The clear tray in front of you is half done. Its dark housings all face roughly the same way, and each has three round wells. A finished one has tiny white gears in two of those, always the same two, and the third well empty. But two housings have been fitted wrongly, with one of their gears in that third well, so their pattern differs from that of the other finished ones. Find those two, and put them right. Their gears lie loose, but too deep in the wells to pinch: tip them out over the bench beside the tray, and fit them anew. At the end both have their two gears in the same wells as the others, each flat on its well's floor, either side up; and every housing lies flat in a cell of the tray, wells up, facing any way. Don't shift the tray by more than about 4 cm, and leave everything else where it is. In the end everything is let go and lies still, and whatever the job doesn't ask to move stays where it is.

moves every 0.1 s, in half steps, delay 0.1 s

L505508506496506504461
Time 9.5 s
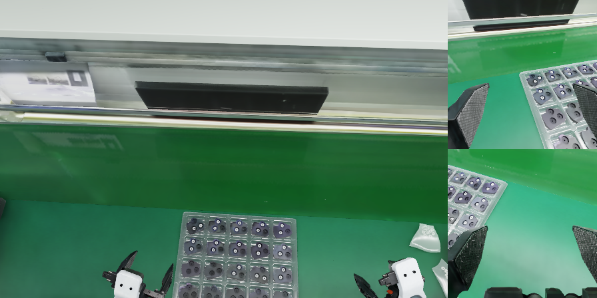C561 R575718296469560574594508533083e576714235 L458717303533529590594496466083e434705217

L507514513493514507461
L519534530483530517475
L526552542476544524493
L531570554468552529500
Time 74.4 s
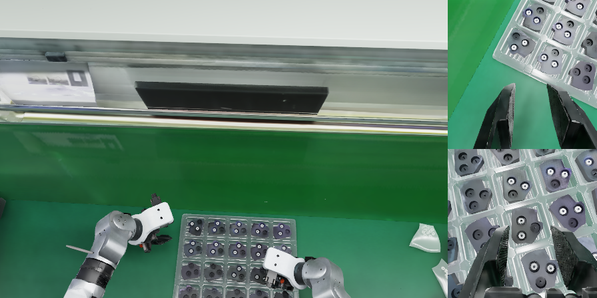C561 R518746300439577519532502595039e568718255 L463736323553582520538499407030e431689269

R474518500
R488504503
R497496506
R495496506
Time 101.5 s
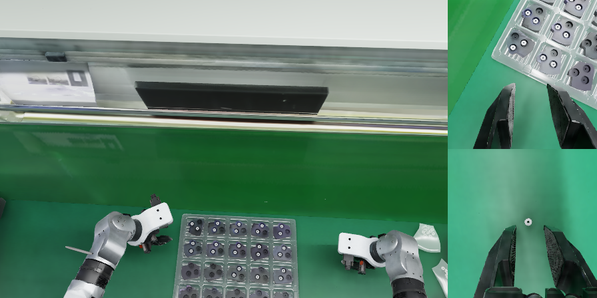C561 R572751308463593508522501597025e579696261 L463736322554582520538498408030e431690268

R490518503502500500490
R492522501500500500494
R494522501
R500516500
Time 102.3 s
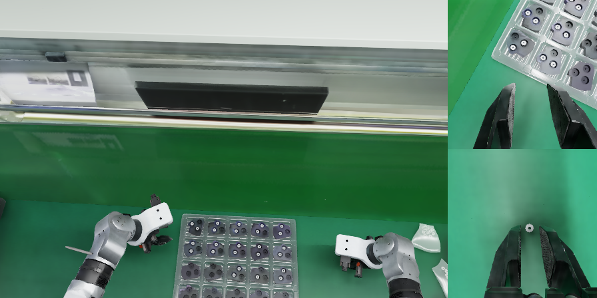C561 R571754308462592508523501597016e579698262 L463736322554582520538498408030e431690268

R498506500
R498506500
R498506500
R498504500
R498504498
R498504498
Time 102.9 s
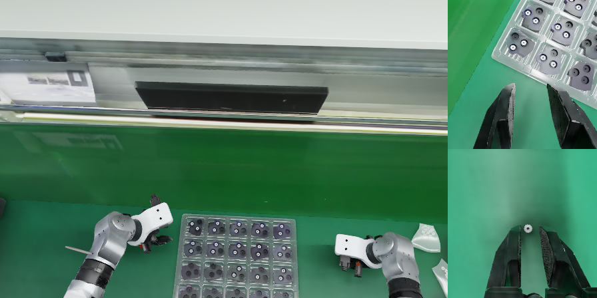C561 R571754308463592508523501597016e578698262 L463736322554582520538498408030e431690268

R500504498
R500504498
R500504498
R498504498
R498504498500500500489
R498504498500500500489
R500504498500500498495
R500504498
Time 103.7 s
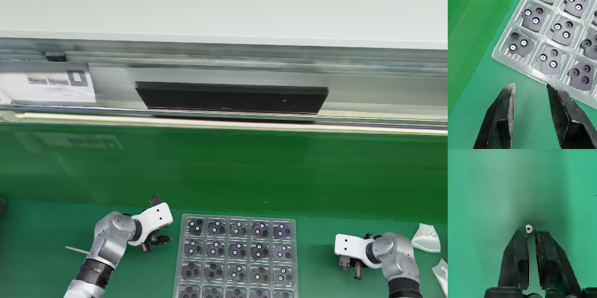C561 R571754308463592508522500598006e578698262 L463736322554582520538498408030e431690268

R500504496
R500504496
R500498496
R500490496
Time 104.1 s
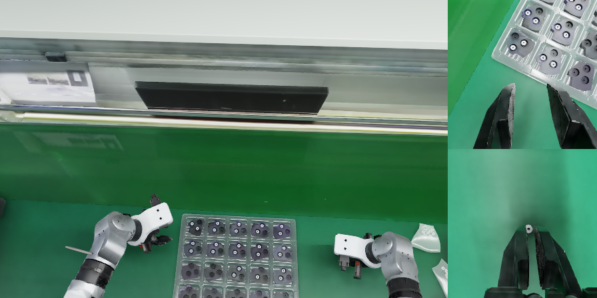C561 R571754309463593509522500598006e579698262 L463736322554582520538498408030e431690268

R496482496
R492474495498500502506
R480466498
R464464499
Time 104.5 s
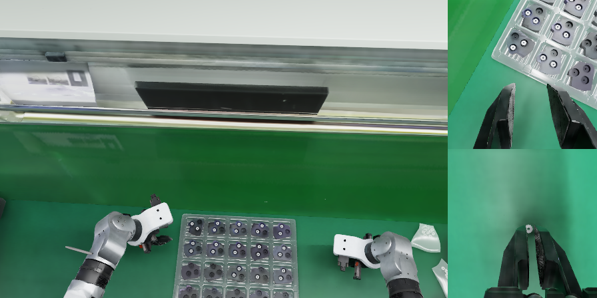C561 R570753308465593507522501597006e579697261 L463736322554582520538498408030e431690268

R446468499
R438472497
R431478496
R429484496
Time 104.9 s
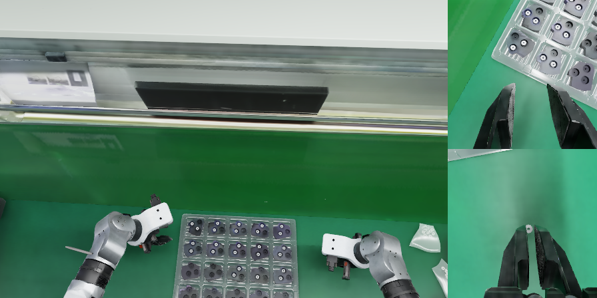C561 R561749307464593507522501598006e581695260 L463736322554582520538498408030e431690268

R429488496
R425490496
R427490496
R427490494
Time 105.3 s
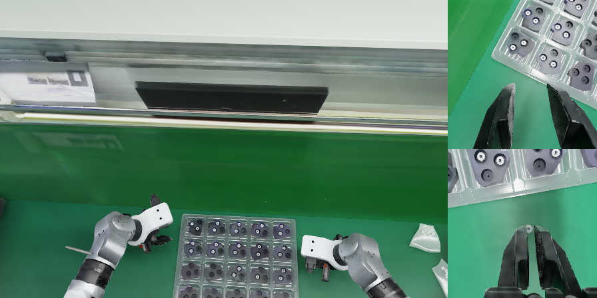C561 R549749306464593507523501597006e579696261 L463736322554582520538498408030e431690268

R429490494
R429490494
R431492494
R431492494
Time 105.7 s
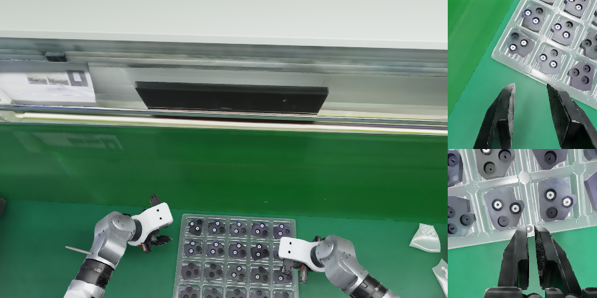C561 R538749305463593507523501597006e576699265 L463736322554582520538498408030e431690268

R433494494
R435492494
R445498495
R453502496
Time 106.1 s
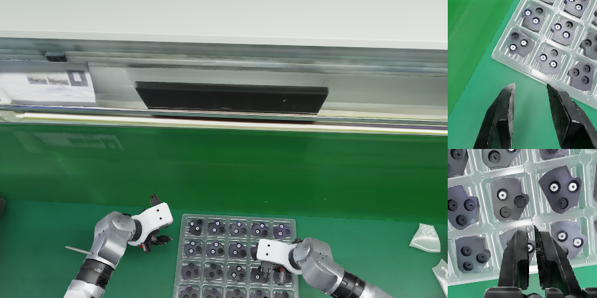C561 R526749304463593507523501597006e570702270 L463736322554582520538498408030e431690268

R470506499
R478506500
R490506503
R494506503
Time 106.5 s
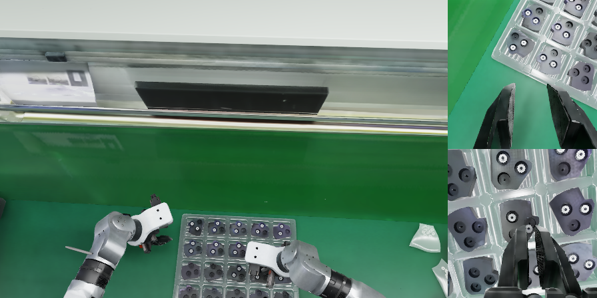C561 R519751302464593507523502597006e566705273 L463736322554582520538498408030e431690268

R500502504
R496496504
R496494504
R496494502
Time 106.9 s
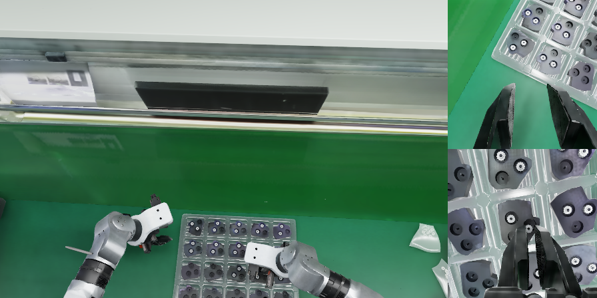C561 R519752303464593507523502597006e565706272 L463736322554582520538498408030e431690268

R496494502
R496494502
R496494502
R496494502
R498494502
R498496502
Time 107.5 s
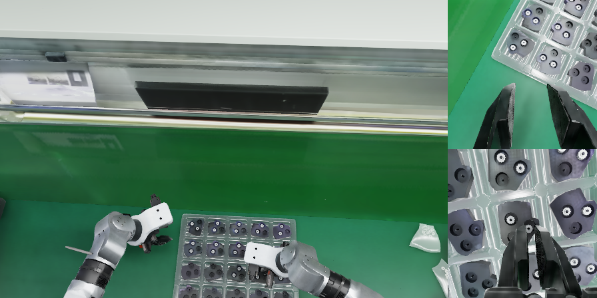C561 R519752303464593507523501597006e565706272 L463736322554582520538498408030e431690268

hold
hold
hold
R500500500500500500514
R500500500500500500506
